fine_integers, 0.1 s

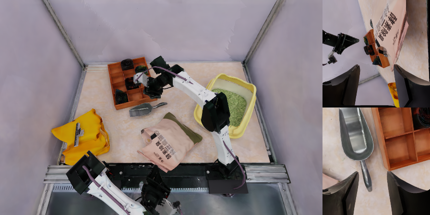R 385 64 169, 10 64 -76, 99 3 15, 45. L -30 32 184, 80 -43 -42, -35 23 -91, 53. Camera -166 -16 970, 50 3 -87, 0 -100 -3
38516,6376,16856,-17793,-19370,-8041,4498,-3029,3169,18357,-11156,19568,-12224,5270

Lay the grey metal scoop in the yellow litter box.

38332,4568,12768,-16991,-21988,-6332,4390,-2508,4655,19571,-10696,19560,-11359,5359
